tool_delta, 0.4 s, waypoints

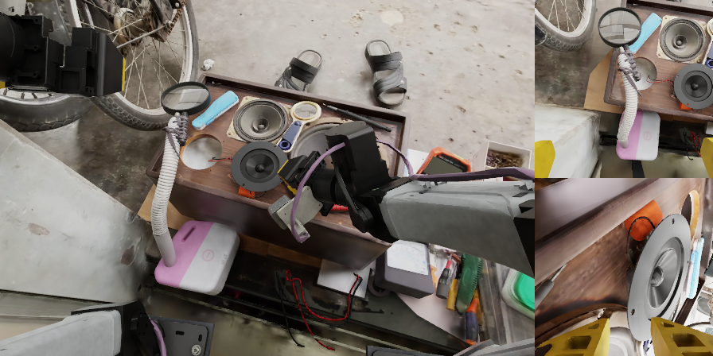R 12 521 261, -62 65 44, -52 -76 39, 26. L -240 240 262, 7 87 49, 99 -1 -13, 94. Camera 565, -5 89 46, 100 6 0

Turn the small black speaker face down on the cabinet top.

R501507521499498500492
